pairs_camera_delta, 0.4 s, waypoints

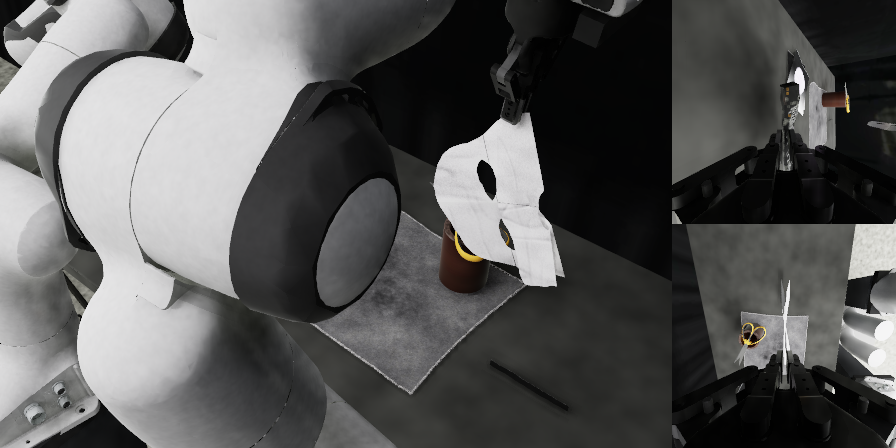R 201 -133 862, -7 70 71, -65 51 -57, 5. L -301 -202 1471, 79 62 3, 36 -43 -83, 7. Camera 941, 0 -74 -68

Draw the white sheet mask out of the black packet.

R: position x=+0 y=+0 z=+0 rotation rx=+0.2 ry=+0.1 rz=-0.1 grip=-5 | L: position x=-30 y=+14 z=+35 rotation rx=-5.6 ry=-4.2 rz=+2.0 grip=-7
